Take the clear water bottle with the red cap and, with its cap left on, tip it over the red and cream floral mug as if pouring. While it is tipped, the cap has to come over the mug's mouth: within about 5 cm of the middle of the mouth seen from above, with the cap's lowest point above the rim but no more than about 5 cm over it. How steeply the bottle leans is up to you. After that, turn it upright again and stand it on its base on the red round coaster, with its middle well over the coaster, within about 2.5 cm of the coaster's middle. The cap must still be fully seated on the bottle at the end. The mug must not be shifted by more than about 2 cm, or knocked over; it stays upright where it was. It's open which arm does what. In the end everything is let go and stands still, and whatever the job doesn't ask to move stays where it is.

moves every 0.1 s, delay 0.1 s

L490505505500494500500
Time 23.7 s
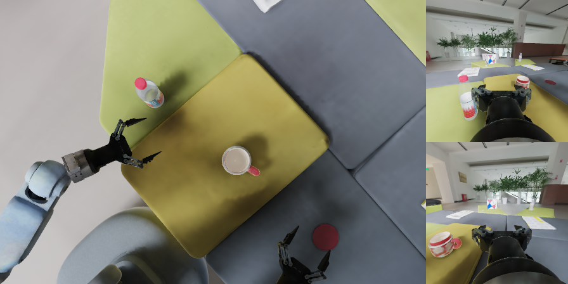C587 R572712203559523578580501439104e465712080 L462717273587527541542501409104e351697162

L480510510500488500500
L476514513500485499500e495490481
L475514516500484499500e492489487
L477519515499485500500
L480517516499485499500
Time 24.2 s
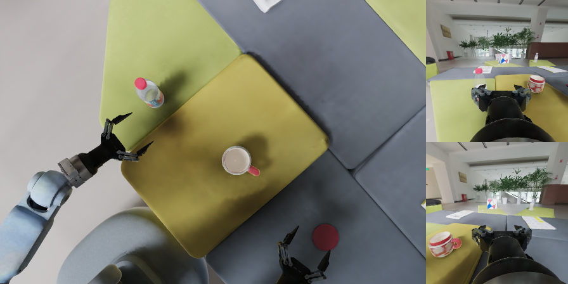C587 R572712203559523578580501439104e465712080 L450723282573526563565501424104e350695156

L490511510499491500500e492495503
L493508509499493500500e484493511
L491510510500493500500
L491511510500492499500
L494508508500494500500e491497510
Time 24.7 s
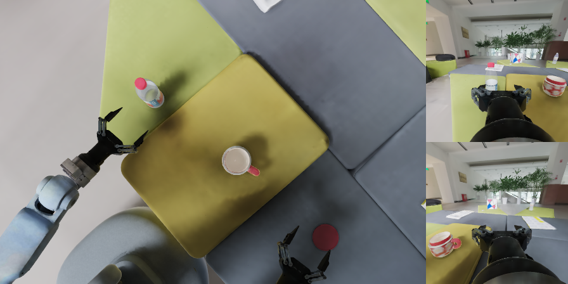C587 R572712203559523578580501439104e465712080 L444728288561526575577501436104e350695156

L497506506499496500500e483493517
L498507504499497500500
L498506504500497500500
L497504505500497500500e491497511
L497504505500497500500e488495515
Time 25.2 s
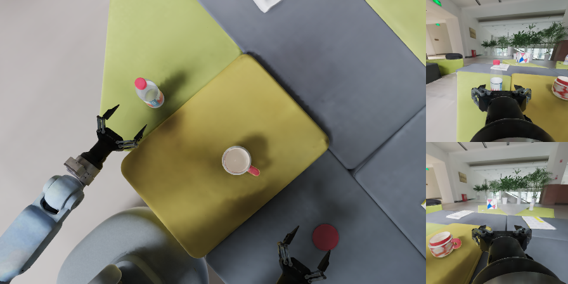C587 R572712203559523578580501439104e465712080 L441730292555526579582500443104e347694160

L498505503500498500500
L498505503499497500500
L499502503e497499506
Le495497506
L502500499
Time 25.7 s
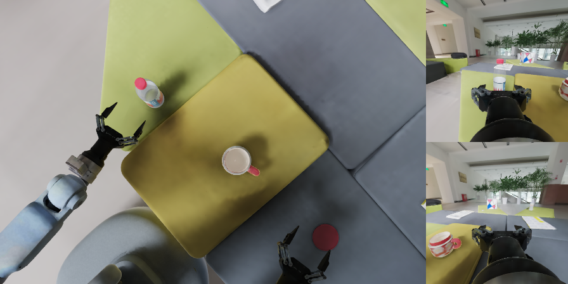C587 R572712203559523578580501439104e465712080 L440732294552526581584500446104e346694164

L501501498
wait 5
L508503511
L515507522501501499500
L518508528
L517510528
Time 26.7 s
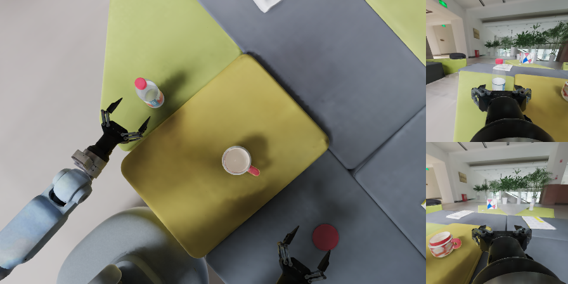C587 R572712203559523578580501439104e465712080 L445734300553525581583500445104e349697170

L518509527e513513531
L518509527e514512530
L515508524500500501486
L513507520500500500486
L507504512500500500460
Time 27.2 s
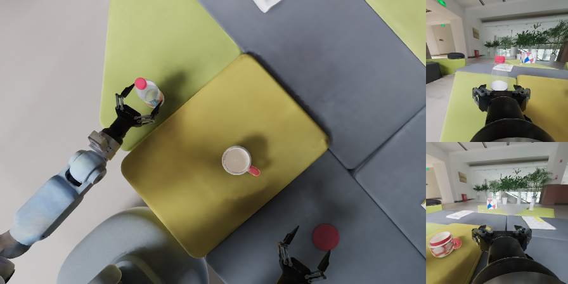C587 R572712203559523578580501439104e465712080 L453738312553525581583500445092e355703181

L502502504500500500460
L500501501500500500460
L500501500500500500460
L500501500500500500460
L500501500500500501460
